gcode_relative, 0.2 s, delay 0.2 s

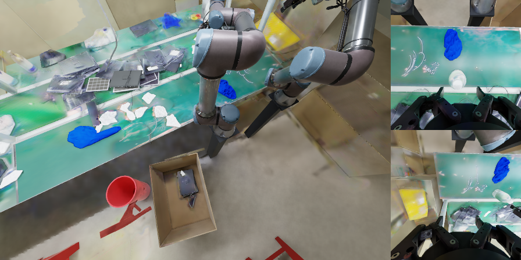R 374 -321 1193, 46 3 -89, -1 100 3, 88. L 485 111 998, 0 1 -100, -1 100 1, 88. Camera -263 629 1728, 34 -17 -93, -46 -89 0

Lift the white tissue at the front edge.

T2 G91 G1 X0.5 Y-0.2 Z-0.4
